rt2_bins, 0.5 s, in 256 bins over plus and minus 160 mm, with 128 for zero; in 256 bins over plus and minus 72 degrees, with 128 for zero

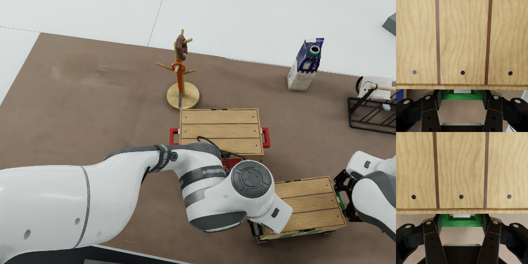R 395 -360 73, -7 17 -98, 95 30 -2, 57. L 318 -118 78, 4 -17 -99, -95 -32 2, 58. Camera 147 0 880, 44 9 -89, 19 -98 -1

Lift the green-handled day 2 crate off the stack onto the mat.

0 128 128 125 128 128 128 205 128 128 124 128 128 128 205
